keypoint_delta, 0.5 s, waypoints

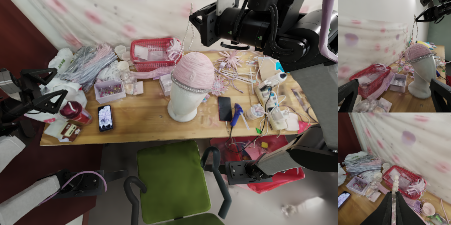R 73 240 357, -60 36 71, 76 -1 65, 4. L -334 362 236, 82 -12 56, 57 -2 -82, 90. Camera 714, 2 93 35, 100 -3 0

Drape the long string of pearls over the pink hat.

R547511474531555487525555479 L500500500500500500500500500
